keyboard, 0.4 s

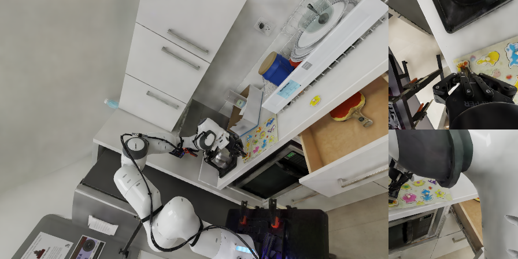R -357 529 1031, -24 97 6, 78 15 61, 11. Camera 567, -32 16 93, 46 89 0

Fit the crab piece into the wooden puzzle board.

> x10
